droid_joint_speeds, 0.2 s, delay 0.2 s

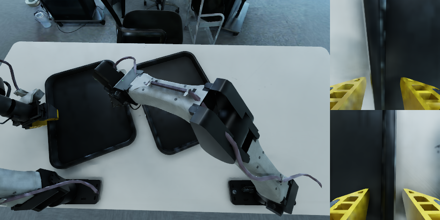R joints 57 143 117 -36 7 35, 341 174 19, 35 33 -87, 38 -91 -19, 43. L joints 36 101 58 -53 12 15, 240 440 28, 5 -22 -97, 35 -91 22, 44. Camera 60 0 548, 39 0 -92, 0 -100 0

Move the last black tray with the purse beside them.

[-0.02, -0.05, 0.20, -0.37, -0.01, -0.03, 0.54, 0.02, -0.14, 0.32, -0.44, -0.01, 0.06, 0.53]
